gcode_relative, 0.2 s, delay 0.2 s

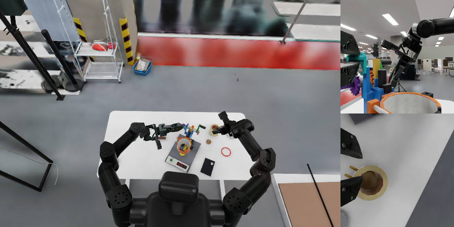R 615 -322 117, 42 27 -87, 54 -84 0, 35. L 554 -54 270, 25 -97 0, -1 -1 -100, 12. Camera -109 45 1399, 56 -1 -83, 2 -100 2

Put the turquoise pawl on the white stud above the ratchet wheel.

T2 G91 G1 X1.6 Y1.0 Z1.0 A-0.1 B-0.1 C0.2 S0.0
